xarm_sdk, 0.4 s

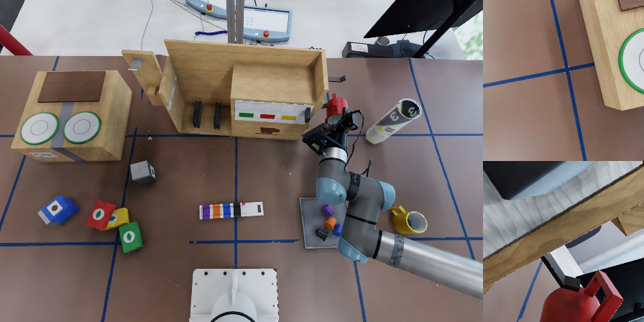R 596 -351 153, 92 -30 -23, 5 -51 86, 68. L 470 814 256, 8 2 -100, -19 -98 -3, 88. Camera 196 -10 811, 34 -2 -94, -2 -100 2
right.set_servo_cartesian([596.3, -351.1, 152.7, 105.3, -27.3, 64.6])
right.set_gripper_position(662)
left.set_servo_cartesian([469.6, 814.5, 256.2, -178.2, -4.3, -11.0])
left.set_gripper_position(850)

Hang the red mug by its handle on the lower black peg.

right.set_servo_cartesian([597.6, -343.9, 150.4, 105.2, -27.4, 64.7])
right.set_gripper_position(271)
